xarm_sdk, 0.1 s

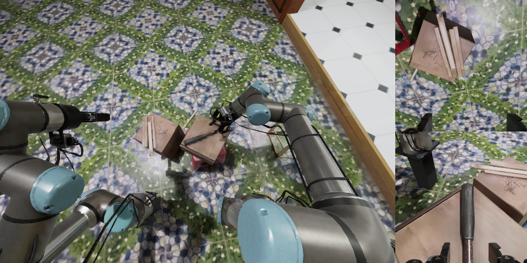R 423 -97 88, -25 56 -79, 92 40 0, 50. L 375 377 314, 47 1 -88, 1 100 2, 87. Camera 132 -22 799, 36 2 -93, 2 -100 -1
right.set_servo_cartesian([423.0, -97.0, 88.0, -179.8, -38.0, 113.5])
right.set_gripper_position(482)
left.set_servo_cartesian([375.1, 377.1, 314.3, 178.7, 27.9, 179.1])
left.set_gripper_position(848)

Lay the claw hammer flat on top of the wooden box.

right.set_servo_cartesian([424.0, -96.9, 111.7, -180.1, -38.0, 113.7])
right.set_gripper_position(486)
